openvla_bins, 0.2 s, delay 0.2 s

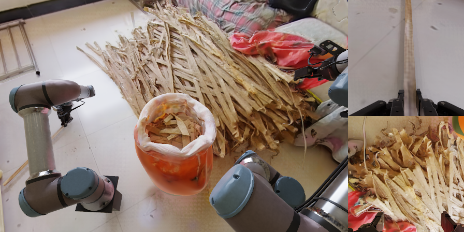R 503 -146 721, -1 3 100, -100 -1 -1, 88. L -809 63 1393, -31 87 39, -87 -42 25, 21. Camera 1265, 2 -53 -85

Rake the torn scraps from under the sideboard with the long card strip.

128 128 128 128 128 128 255 99 162 106 129 120 117 0
